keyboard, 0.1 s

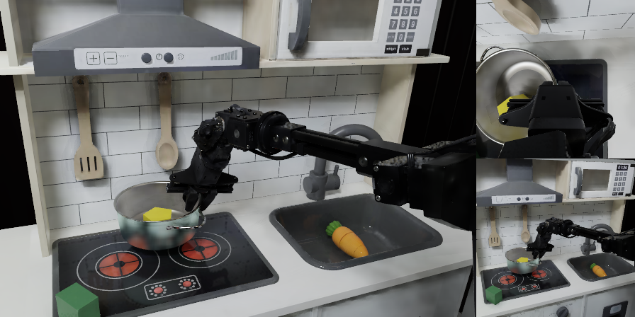R -51 296 552, -31 88 36, 91 17 38, 7. Camera 356, 2 38 93, 100 -4 0

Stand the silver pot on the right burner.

> d9 s4 x7
